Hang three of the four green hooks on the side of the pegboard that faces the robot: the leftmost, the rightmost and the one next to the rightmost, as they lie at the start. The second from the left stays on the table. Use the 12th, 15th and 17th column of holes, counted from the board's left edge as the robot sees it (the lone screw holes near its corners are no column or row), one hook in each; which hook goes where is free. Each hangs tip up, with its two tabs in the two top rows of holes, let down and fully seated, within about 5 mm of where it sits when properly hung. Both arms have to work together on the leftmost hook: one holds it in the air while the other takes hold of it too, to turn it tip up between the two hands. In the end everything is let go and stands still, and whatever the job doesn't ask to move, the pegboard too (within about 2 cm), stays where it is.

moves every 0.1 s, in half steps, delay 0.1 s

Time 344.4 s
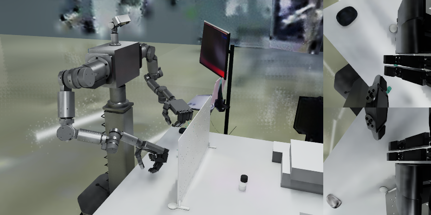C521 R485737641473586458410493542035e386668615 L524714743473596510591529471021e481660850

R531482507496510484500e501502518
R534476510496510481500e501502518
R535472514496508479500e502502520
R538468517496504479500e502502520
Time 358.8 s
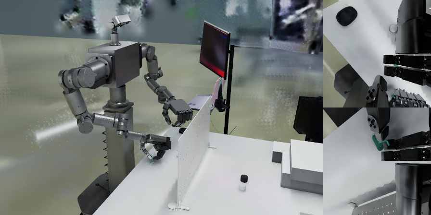C521 R492748688493590457403504523012e397664654 L524714743473596510591529471021e481660850

R494500476500514500500
R492500474501514501500
R492500474501514501500
R491500476500514500500
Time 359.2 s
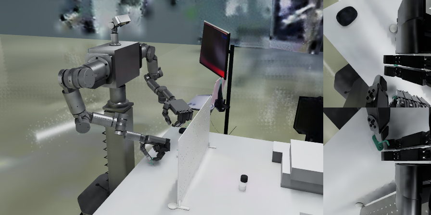C521 R491748683489590458405503531012e395663655 L524714743473596510591529471021e481660850

R491502476500514500500
R492502474501514501500
R492500474501514501500
R492500474500514500500
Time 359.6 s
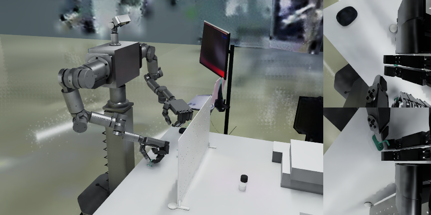C521 R489748677484590460410503543012e392662657 L524714743473596510591529471021e481660850

R492502474499514501500
R495500483499510501500
R495500483501510501500
R492502477501512501500
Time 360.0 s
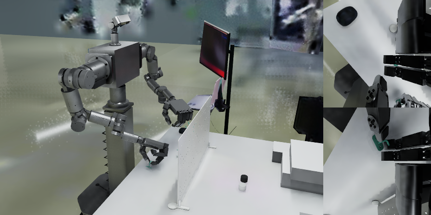C521 R488748672480590461414502550012e391661658 L524714743473596510591529471021e481660850

R491502473500514500500
R492500474500514500500
R492500474500514500500
R494502481500510500500
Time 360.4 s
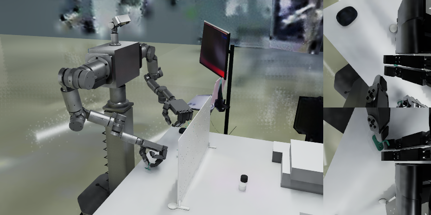C521 R487748666476590463419503559012e390660659 L524714743473596510591529471021e481660850

R495502483500510500500
R494502476501512501500
R492500474501514501500
R492500474500516500500
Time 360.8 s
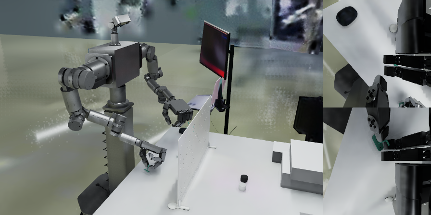C521 R486748662473590465424502565012e390659660 L524714743473596510591529471021e481660850

R492502474500514500500
R492502474500514500500
R492502474501516501500
R492502477501516501500
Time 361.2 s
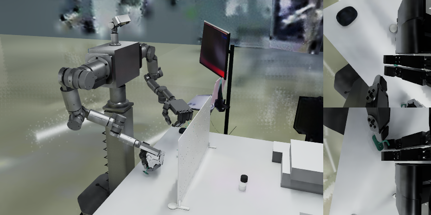C521 R484748656468590469433502574012e390659660 L524714743473596510591529471021e481660850

R494502481500514500500
R496500481500512500500e499504493
R496500487500508500500
R498500489500508500500
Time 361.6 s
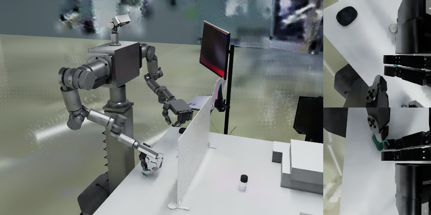C521 R482749651465589473441501580012e390659661 L524714743473596510591529471021e481660850

R496502487500510500500
R496502487500510500500
R498500489501510501500
R499500490501508501500
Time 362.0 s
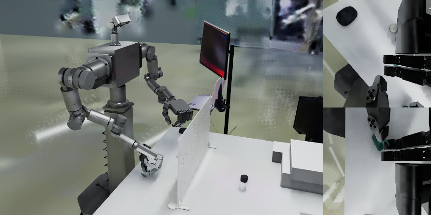C521 R482749649463589475446501584012e391659661 L524714743473596510591529471021e481660850

R497500491500508500500e500506492
R497500491500508500500e499508487
R499500493500506500500
R500500494
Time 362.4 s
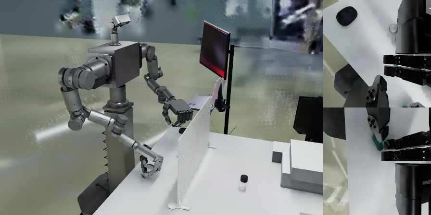C521 R481749647461589478451500587012e391659660 L524714743473596510591529471021e481660850

R500500494500504500500
R497502494500506500500
R499502496500506500500
R499500496500506500500
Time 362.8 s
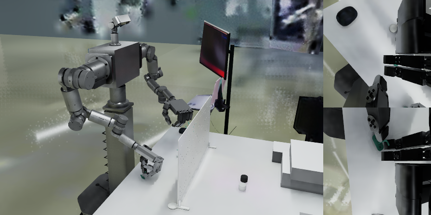C521 R481750645460589479454501589012e392660660 L524714743473596510591529471021e481660850

R499500496
R499500496500504500500e499508487
R500500497500506500500e500510486
R500500494500506500500
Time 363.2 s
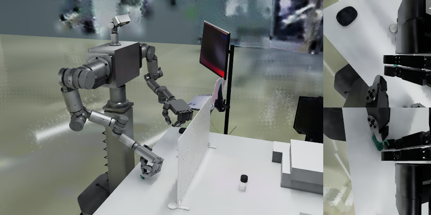C521 R481749645459589481458500591012e392660659 L524714743473596510591529471021e481660850

R499500496
R499502496500504500500
R499502496500506500500
R500500497
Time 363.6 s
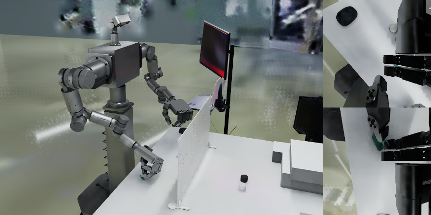C521 R480750644458589481461501592012e393661658 L524714743473596510591529471021e481660850

R500500497500504500500
R499500496e499508487
Re496508487
hold
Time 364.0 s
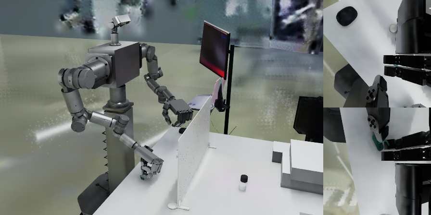C521 R480750644458589484463500593012e393661658 L524714743473596510591529471021e481660850

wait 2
R500502500
R500504500
R500502500500500500508
R500502500500500500508
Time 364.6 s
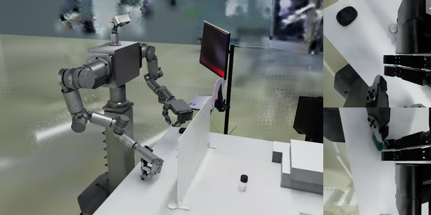C521 R480750644458589483463500593015e393662657 L524714743473596510591529471021e481660850

hold
hold
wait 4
R500498500500500500508
R497496500500500500508
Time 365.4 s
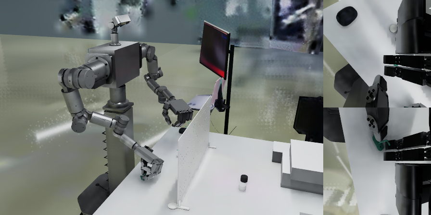C521 R480750644458589483463500593027e393662657 L524714743473596510591529471021e481660850

R497494500500502500511
R494494500500500500508
R497496500e491506487
R497498500e493508484
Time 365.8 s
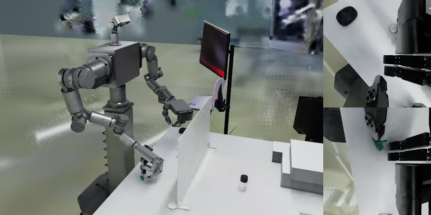C521 R480749644458589483463500593039e393661657 L524714743473596510591529471021e481660850

hold
hold
hold
hold
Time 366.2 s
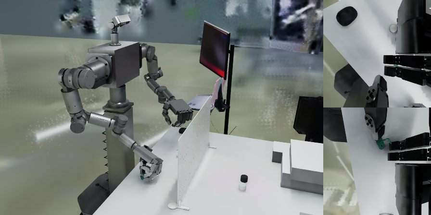C521 R479749643458589483463500593039e390662654 L524714743473596510591529471021e481660850

R503498500504490496500
R504496502507478493500
R500498497509474495500
R500500497510472493500
R502498496510474493500
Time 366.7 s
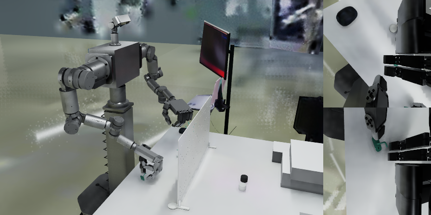C521 R481748645466592482448497585039e385663651 L524714743473596510591529471021e481660850

R500498494510474493500
R502498496511476495500
R502500496511476498500
R501500501514476498500
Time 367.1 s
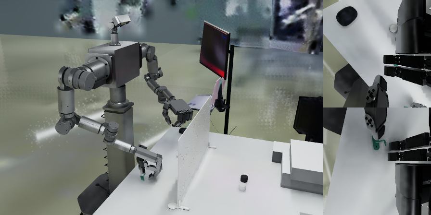C521 R482747644475595484430493571039e381663647 L524714743473596510591529471021e481660850

R500500497511476500500
R502500496511476500500
R506500495511476500500
R504502496511474503500
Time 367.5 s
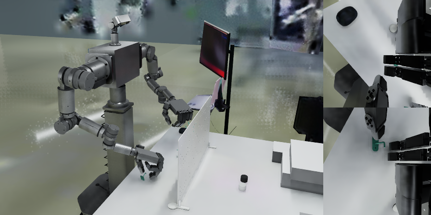C521 R482747646477597490418486555039e384664644 L524714743473596510591529471021e481660850

R503502494510474505500
R502502496510474505500
R502502496510474505500
R504502496508474506500
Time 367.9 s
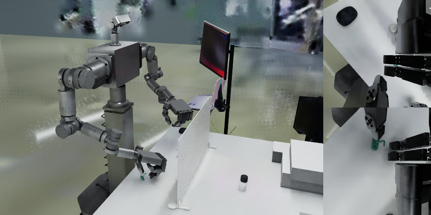C521 R482748645475597493409479537039e390667634 L524714743473596510591529471021e481660850

R503502497508474509500
R503502497508472509490
R503504497508472509490
R503502497507472510500
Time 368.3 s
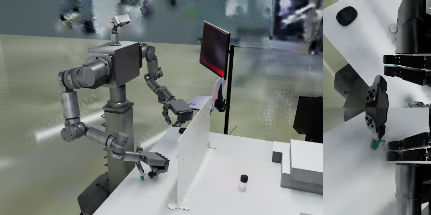C521 R482749646470595494406471515030e400669624 L524714743473596510591529471021e481660850

R503502497505472509500
R504500496503486503500
R504498496
hold
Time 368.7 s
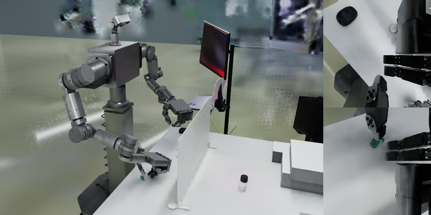C521 R483749646467594493406467503030e408669619 L524714743473596510591529471021e481660850

hold
hold
R500502500
R497502500
R496502498
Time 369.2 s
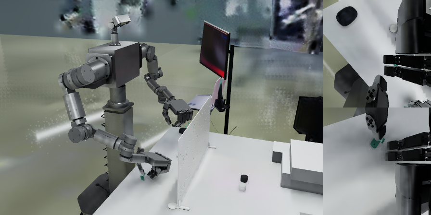C521 R482749646467594492406467503030e408669619 L524714743473596510591529471021e481660850

R496504498
R497502497
R496502498500500500491
R496504498500498500491
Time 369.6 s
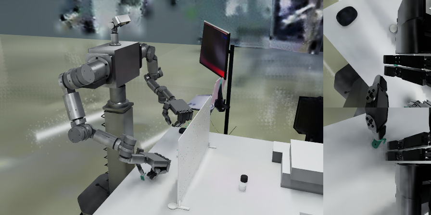C521 R482749645467594492406467503028e407669619 L524714743473596510591529471021e481660850

hold
hold
hold
hold
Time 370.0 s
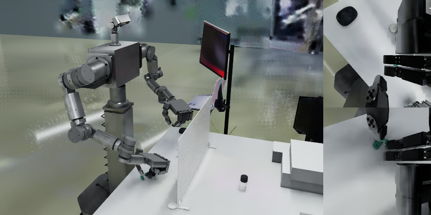C521 R481750645467594492406467502022e407669619 L524714743473596510591529471021e481660850

hold
hold
R503500500
R504500502
R503500500
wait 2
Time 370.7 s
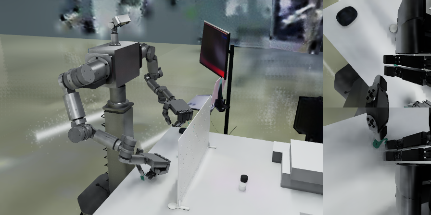C521 R481750645467594492406467502022e408669618 L524714743473596510591529471021e481660850

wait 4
R500500500500500500490
R500500500500500500490
hold
hold
hold
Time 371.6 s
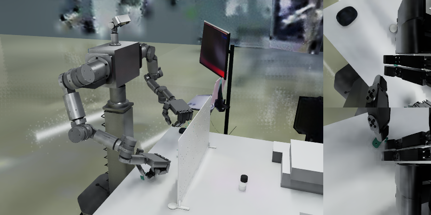C521 R481750645467594492406467502013e408669618 L524714743473596510591529471021e481660850

hold
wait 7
R500500500500500500509
R500500500500500500509
hold
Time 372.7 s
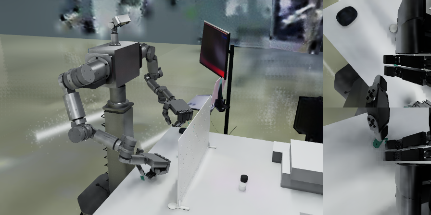C521 R481750645467594492406467502022e408669618 L524714743473596510591529471021e481660850

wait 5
R501498501
R500496503
R500496503
hold
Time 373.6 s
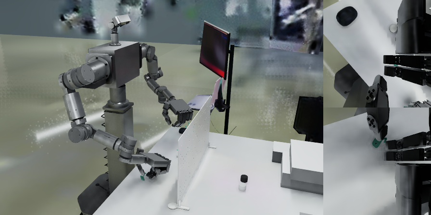C521 R482749645467594492405467502022e408669618 L524714743473596510591529471021e481660850

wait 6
R499500501
R497500503
R497500503
hold
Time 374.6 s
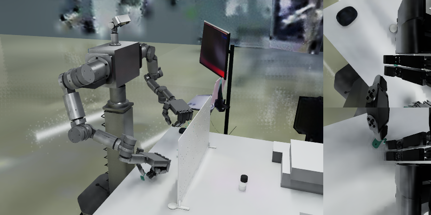C521 R482749645467594492406467502022e407669619 L524714743473596510591529471021e481660850

hold
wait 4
R500500500500502500490
R500500500500500500490
hold
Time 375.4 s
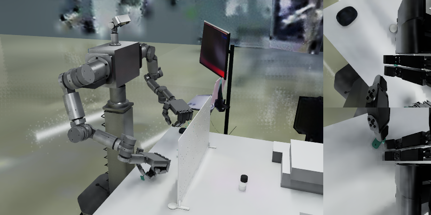C521 R481749645467594492406467503011e407669619 L524714743473596510591529471021e481660850

hold
hold
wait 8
R500500500500500500508
R500500500500500500508
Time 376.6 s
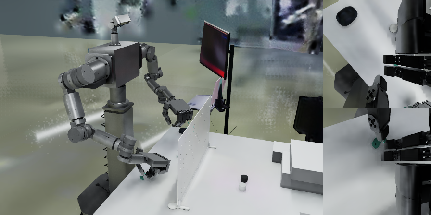C521 R481749646467594492406467502015e407669619 L524714743473596510591529471021e481660850

hold
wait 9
R499500501
R497500503
hold
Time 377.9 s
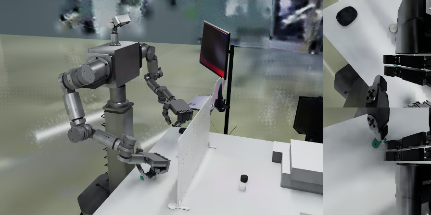C521 R481749646467594492406467502021e407669619 L524714743473596510591529471021e481660850

hold
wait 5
R497500503
R496500501
R496500501
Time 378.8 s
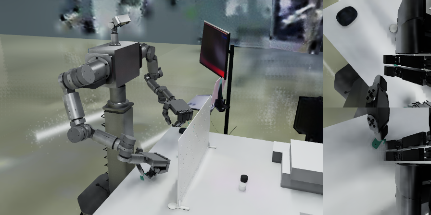C521 R481749646467594492406467502021e406669619 L524714743473596510591529471021e481660850

hold
hold
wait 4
R500500500500500500491
R500500500500500500491
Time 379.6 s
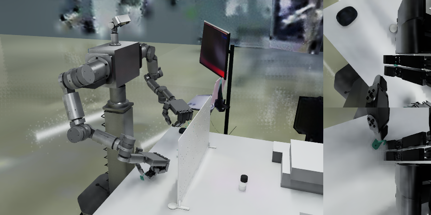C521 R481749646467594492406467502018e406669619 L524714743473596510591529471021e481660850

hold
hold
hold
hold
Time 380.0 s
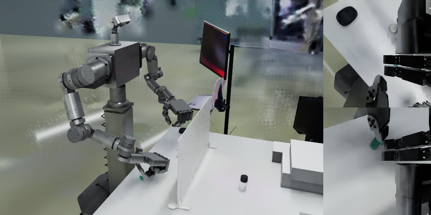C521 R481749646467594492406467502013e406669619 L524714743473596510591529471021e481660850

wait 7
R500500500500500500508
R500500500500500500508
hold
hold
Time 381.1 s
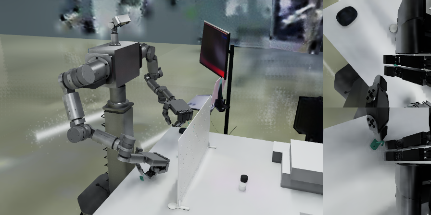C521 R481749646467594492406467502021e406669619 L524714743473596510591529471021e481660850

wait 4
R500500497
R499500496
R499500496
R499498496
hold
hold
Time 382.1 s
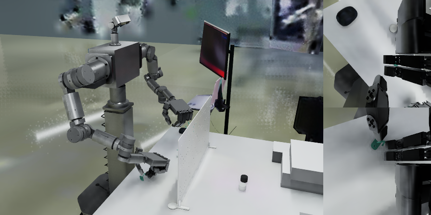C521 R480749646467594492406467502021e406669619 L524714743473596510591529471021e481660850

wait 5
R500502497
R500502494
R502502496
R500502497
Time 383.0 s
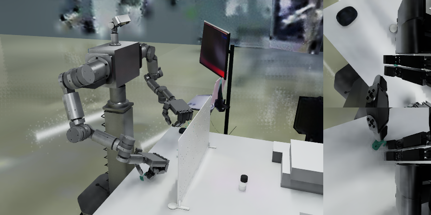C521 R480749645467594492406467502021e406669619 L524714743473596510591529471021e481660850

hold
hold
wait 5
R501502499
R504502499
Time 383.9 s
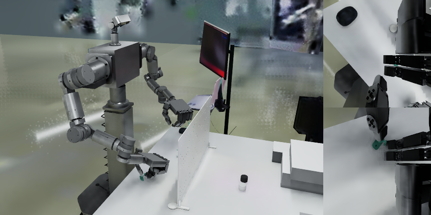C521 R480750645467594492406467502021e406669618 L524714743473596510591529471021e481660850

R504500499
hold
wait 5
R500500500500500500490
R500500500500500500490
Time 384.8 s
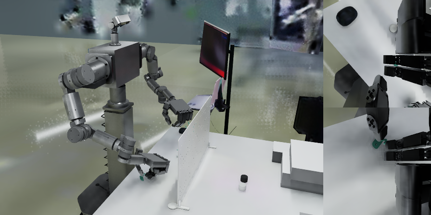C521 R480750645467594492406467502015e407669618 L524714743473596510591529471021e481660850

hold
hold
hold
hold
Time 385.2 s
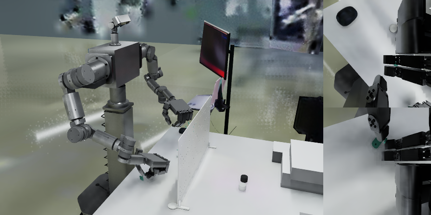C521 R480750645467594492406467502012e406669618 L524714743473596510591529471021e481660850

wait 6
R500492500
R500484500
R500478500
R500474500
R500484500
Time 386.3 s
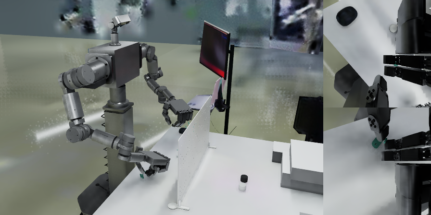C521 R481745645467594492406467502012e405669618 L524714743473596510591529471021e481660850

hold
hold
hold
R501500513497494494500
R502500523493488487500
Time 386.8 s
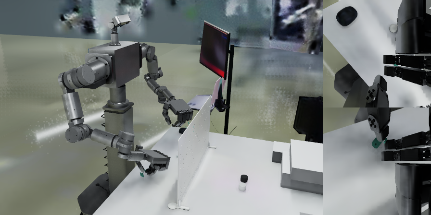C521 R481745645468594491405468502012e404669619 L524714743473596510591529471021e481660850

R503498527493486484500
R501498518496490490500
R501498518496492490500
R503496524495488486500
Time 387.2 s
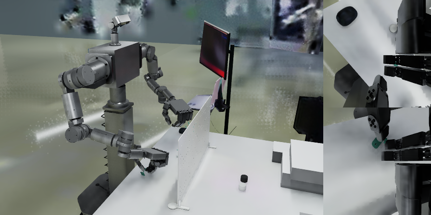C521 R482744649479597484403478495012e403669620 L524714743473596510591529471021e481660850

R502496531493486484500
R501498521496490490500
R501496521496490490500
R506496524493488487500
